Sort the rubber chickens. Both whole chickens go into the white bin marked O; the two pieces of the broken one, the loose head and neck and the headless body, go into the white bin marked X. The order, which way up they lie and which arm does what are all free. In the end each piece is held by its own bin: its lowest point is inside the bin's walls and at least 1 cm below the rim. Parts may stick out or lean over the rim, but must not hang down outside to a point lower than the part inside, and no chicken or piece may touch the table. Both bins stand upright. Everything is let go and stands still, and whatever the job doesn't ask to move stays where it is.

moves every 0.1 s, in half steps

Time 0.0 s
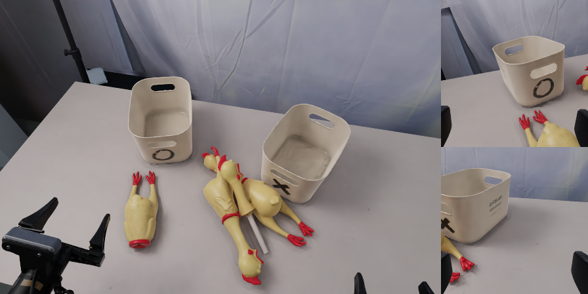C552 R578635282514522597599498487100 L435632314519511598595524479100

R483490514488490503500
R463480526477480505500
R438470552462468506500 L501510504482498494500
R421464570456462505500 L504522509465496489500
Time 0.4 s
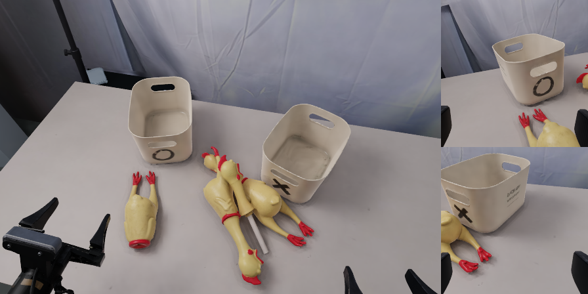C552 R572633287501537593600500499100 L435633314518515597595523479100

R405474590451462502500 L507534513445494483500
R395482602451462500500 L513542514434490477500
R389494610454468497494 L517548513427488475500
R385502613458470493494 L521550510425486475500
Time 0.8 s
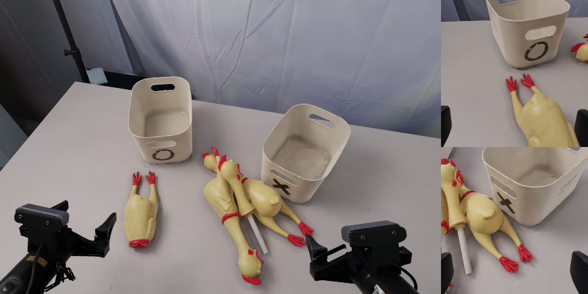C552 R554631303483562577598503520096 L436640316516546587598506479100

R380512610461474490492 L524550507423482476500
R382518609467476489495 L528552506423480476500
R382524607473480487492 L530554506424478478500
R382522609479480486494 L534554505424478479500
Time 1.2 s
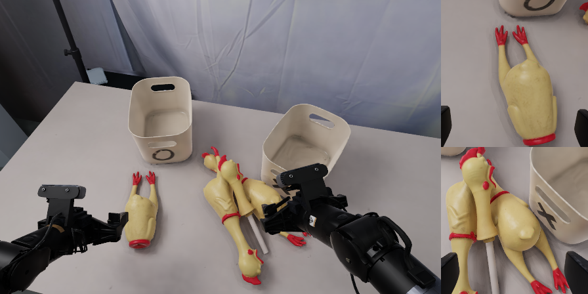C552 R534635321477577560594503533086 L441648317516577562599487490100

R382524609484482485495 L535554503424476481500
R384528609486482484500 L537556502424476481500
R395532594491484486500 L535552501431476484500
R409534579493486485500 L533546499439478484500
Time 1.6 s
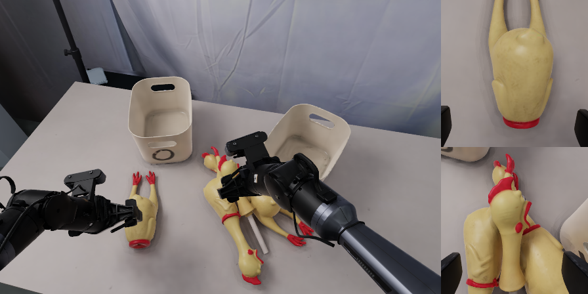C552 R515640339477583552591499542083 L446656317517594529597479509100

R445524547496490489500 L522530497461486490500
R476510522498494492500 L514514497478492494500
R495500505 L508504498491496498500
R501496504 L503502497495498497500
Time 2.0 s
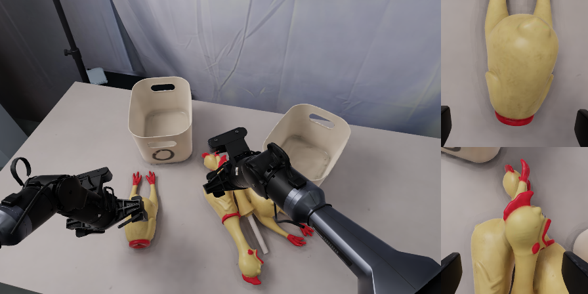C552 R509643342478584549590497544083 L448659317519596519596478516100

R501494506
R501494506 L503502497
R501496504
hold
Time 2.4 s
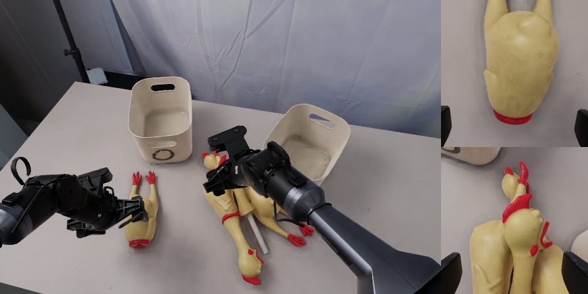C552 R509642343479584549589496545083 L448659317520596518596477518100

hold
hold
hold
hold
L508522510499500504500
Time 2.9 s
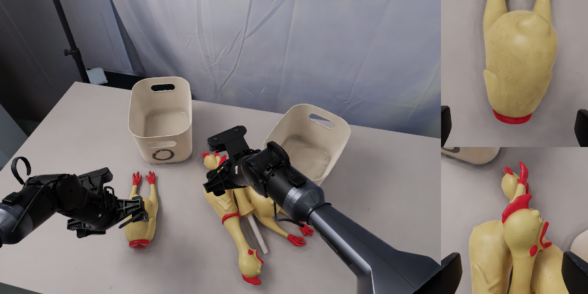C552 R509642343479584549589496545083 L449659317520597517596477517100

L517546521499502506500
R500518518500502502500 L520566526
R498536539498504502500 L520576528
R493554555 L514578519
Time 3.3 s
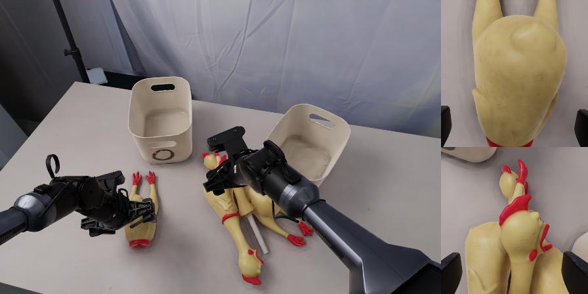C552 R509647345480585548589495545083 L451669320518597515596480517100

R488562560 L511574514
R485560552 L508546509
R483554547503502505500 L505522505
R488530531503502505500 L502508502
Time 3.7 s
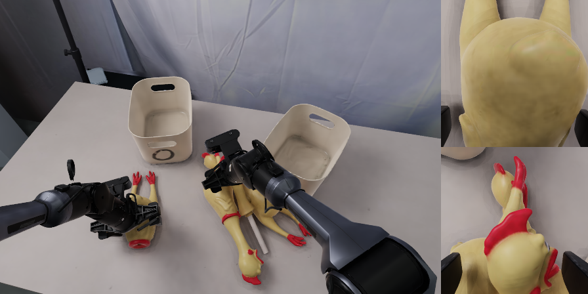C552 R508658352481586547589495544083 L453676322518597516596480517100

R494510520503502505500 L500504498
R496494511503502505500 L500504498
R498490511505502505500 L500504498
R498492509503502505460 L500502498502500502460
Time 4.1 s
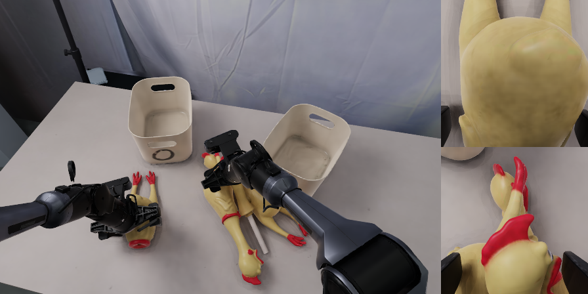C552 R507659354481586548589496544076 L453677322518597517596480517093

R498494509503502505460 L500500498500500502460
R499494504503502503460 L500500498500500502460
R498496502500502502460 L498500498500498500460
R498498500500502502460 L498500498500500500460
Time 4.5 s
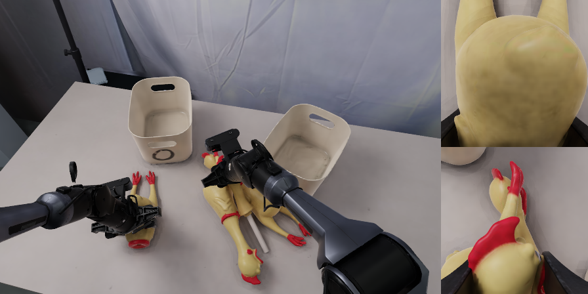C552 R507658354480585549590496544048 L453677322517597517597480517070

R498498500500500502460 L498500498500500500460
R498498500500500502460
R498484502 L502486500
R498470502 L504472501
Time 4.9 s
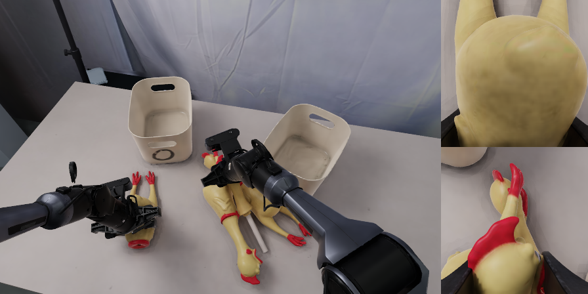C552 R507658355479585549590497543047 L453677321517597517597480517070

R500444502 L505444503
R504426499 L506420509
R507412494 L504408507
R508408490 L498408502
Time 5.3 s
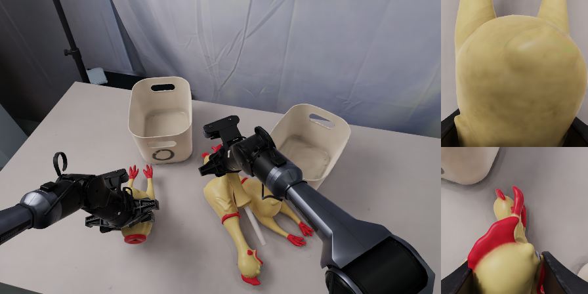C552 R506647356478584550590498543047 L453666321517597516597480517070

R508438490 L498436500
R508468490 L498464502
R507490492 L499482506
R507498492 L502486508
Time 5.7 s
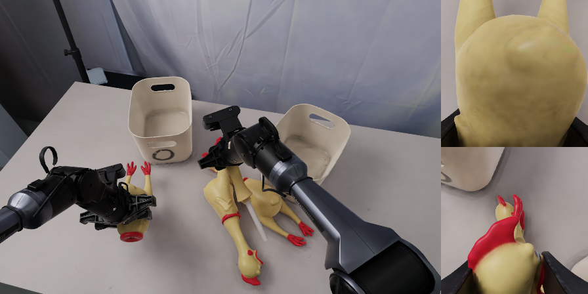C552 R506641356478584550590498543047 L453661320517597515597481516070

R507496492 L502486510
R507496494 L502486510
R505496495 L502490508
R503494497 L501494504
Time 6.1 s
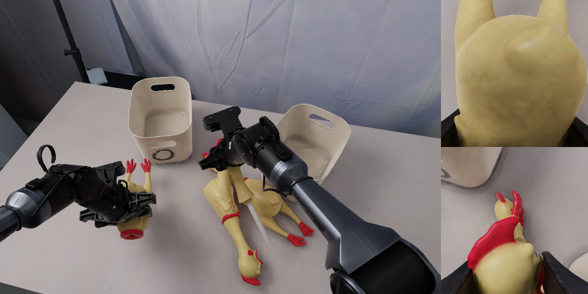C552 R507641355479585549590497543047 L453660321517597517597480516070

R502494498
R500496500
hold
hold
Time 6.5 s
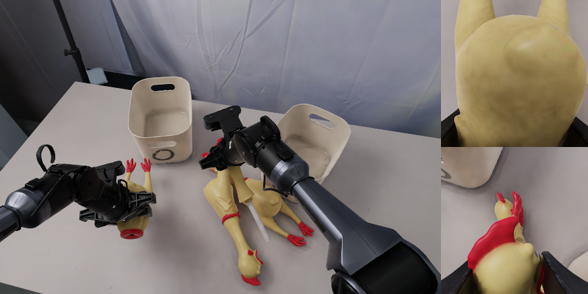C552 R507641355479585549590497544047 L453660321517597517597480516070

hold
R515468513509498492490
R528434527517496484490
R549394537526496476490
R566370543533498471490
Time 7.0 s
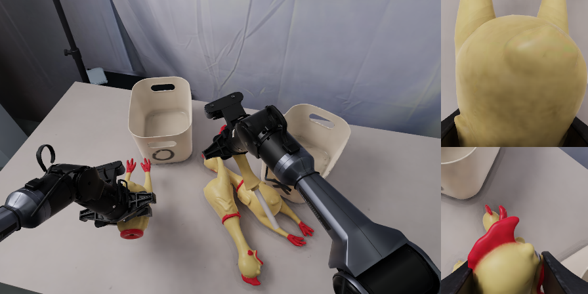C552 R510630359484581556589487545047 L453660321517597517597480516070

R579362544534502470490
R585362545536508470490
R589370554538514476490
R593376562539518479490
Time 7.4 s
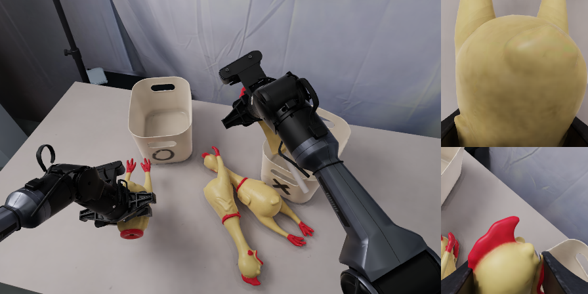C552 R523606367496569573587467536047 L453660321517597517597480516070

R597396579540524487490
R602422595540530494490
R603486607530534506490
R600534616525536519490
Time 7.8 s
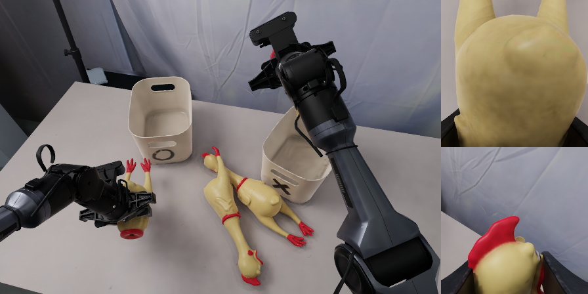C552 R540594382510552585591460514047 L453660321517597517597480516070

R591580611517536531490
R582606605510534537490
R574608588509534543490
R571602575510532545490
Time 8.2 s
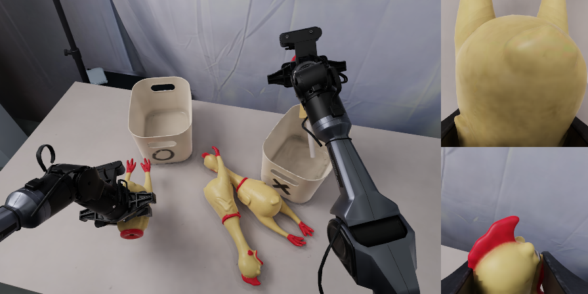C552 R555610397518552584597478493047 L453660321517597517597480516070

R564588560510532549490
R560576553513532550490
R550568542510528547490
R542566534509526543490
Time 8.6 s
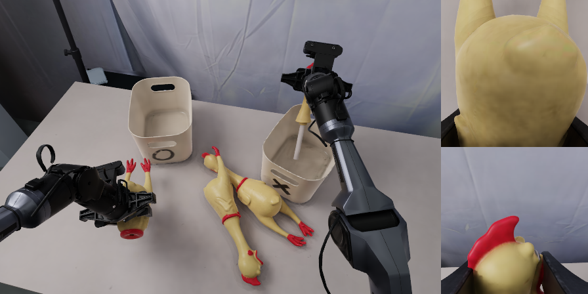C552 R566623405520553582596503474047 L453660321517597517597480516070

R530562526507518531490
R521560520503514524490
R509560514499508515490
R502564510495504507490
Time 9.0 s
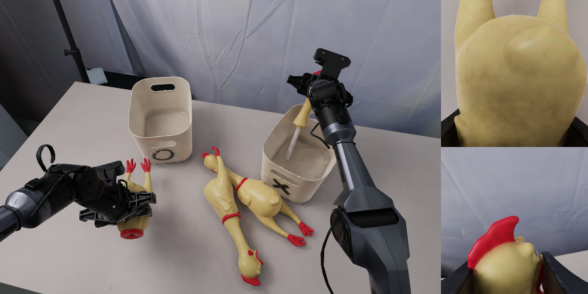C552 R570631407521555581593515466047 L453660321517597517597480516070

R497556507
R495548505
R497532505
R497510505
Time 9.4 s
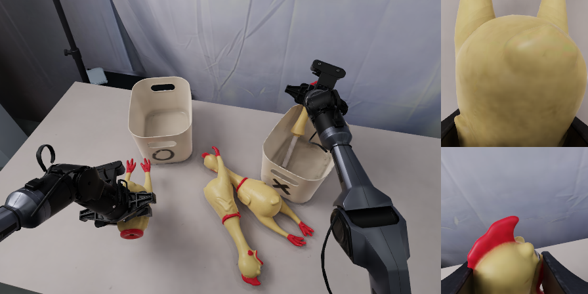C552 R570639407521558579592515464047 L453660321517597517597480516070

R497494505502498500528
R495496505502498500528
R497498503502498500523
R498510500500500498505
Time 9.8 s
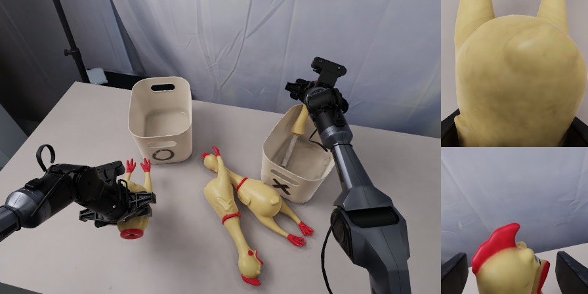C552 R569637407520557580592516465073 L453660321517597517597480516070

R498512500
R498502502
R497500503
R497500503
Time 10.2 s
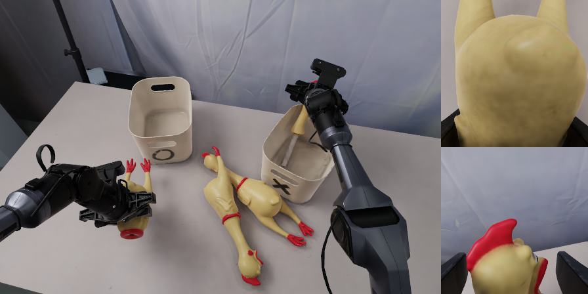C552 R570638407521557580592515465073 L453660321517597517597480516070

R496500501
hold
hold
hold
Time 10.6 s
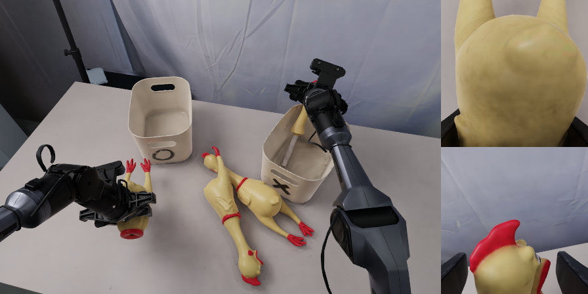C552 R569638407521556580592515465073 L453660321517597517597480516070

hold
hold
hold
hold
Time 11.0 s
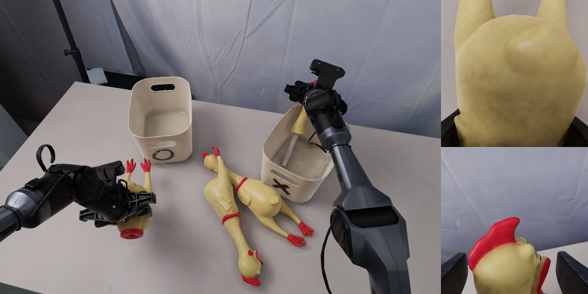C552 R569638407521557580592515465073 L453660321517597517597480516070

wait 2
R496484489
R491472475
R484454444499502506500
R477440419500504510500
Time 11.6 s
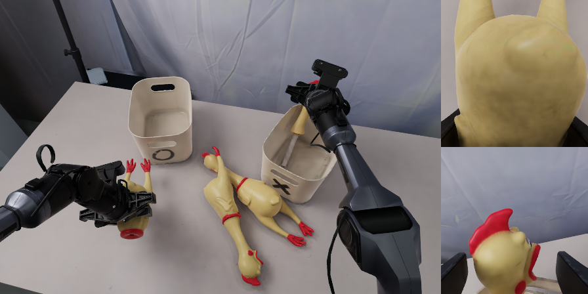C552 R569635401521559578592515463073 L453660321517597517597480516070

R475448391496514528500
R475460372493524542500
R478482370487534556500
R479498372482538561500
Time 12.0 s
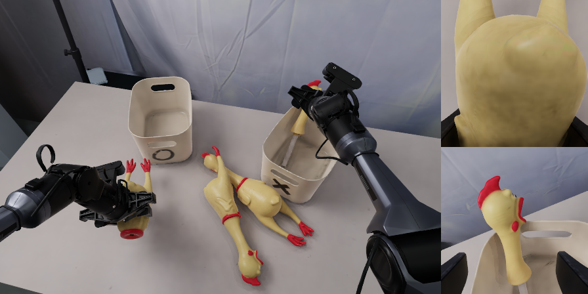C552 R564627382517565574581533452073 L453660321517597517597480516070

R483512371477542562500
R482518367475542563500
R481522365474544561500 L538486494492496493490
R481522363474544561500 L573472488487494486490
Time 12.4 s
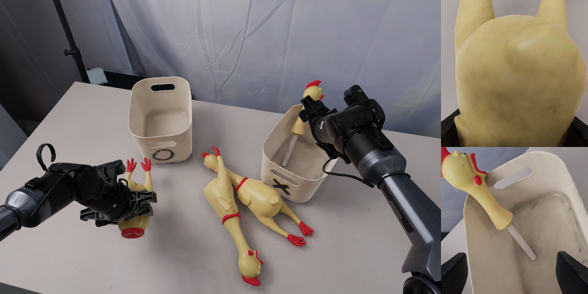C552 R562627361509577563553549431073 L455658322518597517596479517070

R482524359474546559500 L614454480479492478490
R482526357472546559500 L639446470472490473490
R482532361471548557500 L651438478475492471490
R483540365471548557500 L653434490482492471490
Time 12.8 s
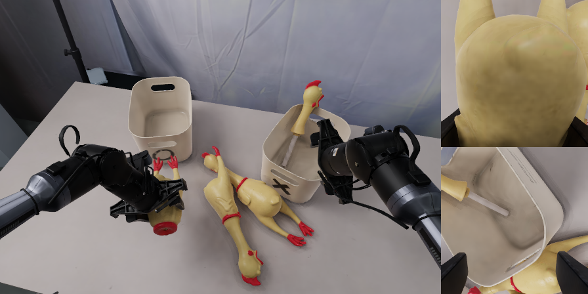C552 R559630338498586552517551416073 L477648320532594508592467523070

R480554377469548556500 L652430502489494470490
R476566389467550554500 L651428508493494469490
R472580408466550552500 L650424511497496468490
R471590420464552551500 L648422511499496467490
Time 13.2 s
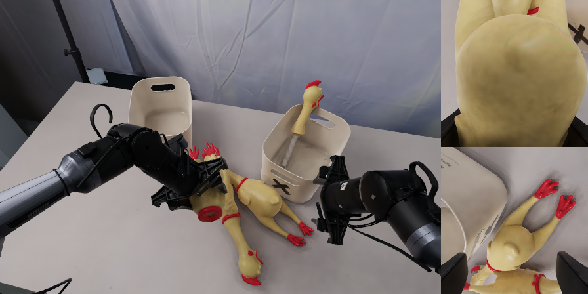C552 R555641320486591539481536409073 L501635322547588508584453526070

R474594436465554546500 L650422511499494465490
R474596446466556544500 L652420512498494464490
R480586455471554537500 L654424514496490460490
R485580460472550533500 L657426515492488461490
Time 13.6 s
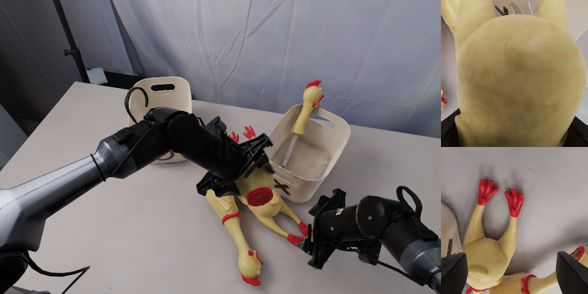C552 R552655311476593529450514415073 L525622325562577510573438528070

R493552477480534521500 L659436525487484460490
R496530489488518513500 L661446533483482459490
R497514497493508506500 L656468548471474459490
R500510498495504503500 L648486562461466459490
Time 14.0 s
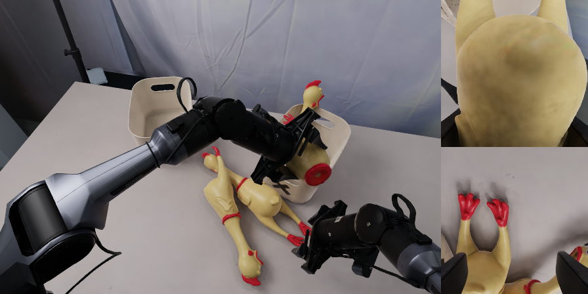C552 R551658309474592528441508419073 L551614332576564511555427542070

R499510496495504503500 L617512571450462466490
R499510496495504503500 L588530575440458470490
R499508496495504503500 L553544575436460477490
R499506496 L529550580435458481490
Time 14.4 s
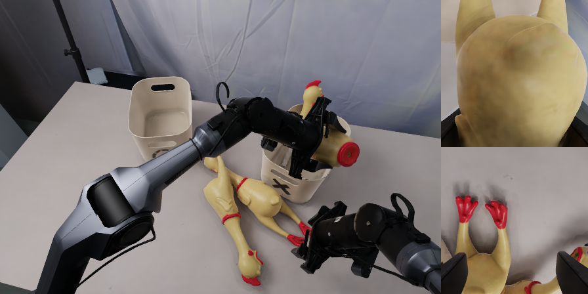C552 R551659309473592527440506420073 L565620344582556511532440573070

R499504496 L510554574438462489490
L503556563441466492490
L501556543452474496490
L500556531459480499490
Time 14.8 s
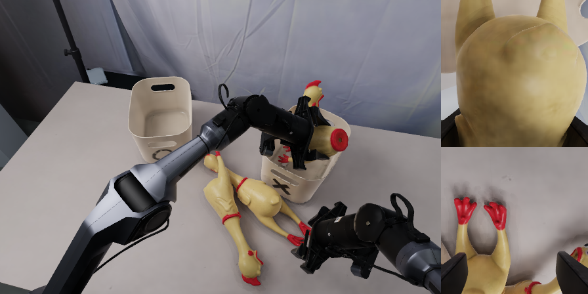C552 R551660309473593527439505421073 L565630355582557511514463592070

L501552514472490504490
L501548506479494507490
L502540498487498507490
L500534498491500508490
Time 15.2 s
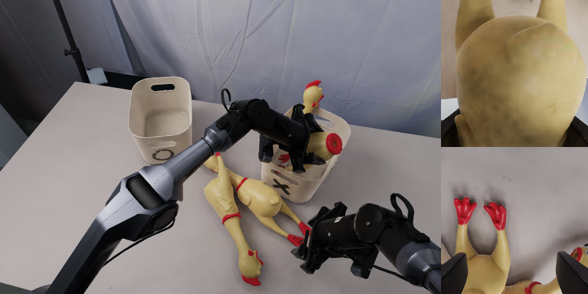C552 R551660309473593527439505421073 L565637356579560508511473596070

L500522498495500505490
L502512498
L502506498498500500528
L502504498498500500528
